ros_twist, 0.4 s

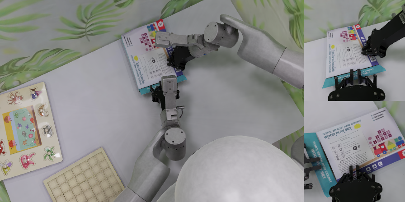R 472 -155 51, 25 45 -86, 89 -45 2, 8. L 405 -91 68, 82 -28 -50, -32 -95 0, 10. Camera 120 92 1124, 23 -11 -97, -44 -90 0

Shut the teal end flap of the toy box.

right_twist: {linear: {x: 0.000, y: 0.000, z: 0.000}, angular: {x: 0.00, y: 0.00, z: 0.00}}
right_gripper: {position: 0.010}
left_twist: {linear: {x: -0.024, y: 0.002, z: -0.043}, angular: {x: 0.00, y: 0.00, z: 0.00}}
left_gripper: {position: 0.009}
